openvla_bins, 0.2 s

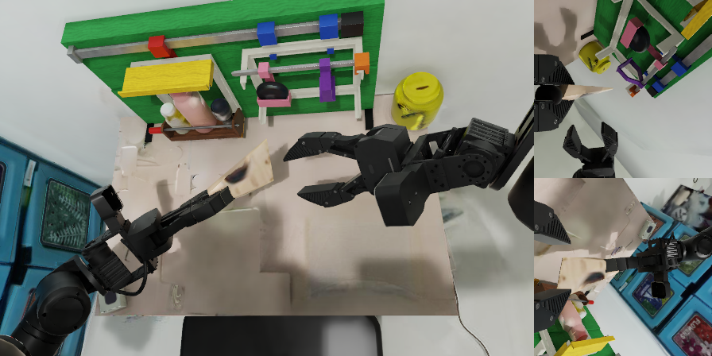R 50 -7 585, -74 12 67, -38 -89 -26, 56. L -75 28 655, 88 -48 4, 20 28 -94, 14. Camera 829, -21 -32 -93

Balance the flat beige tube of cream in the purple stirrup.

136 136 142 117 128 129 135 141 137 131 123 166 151 0
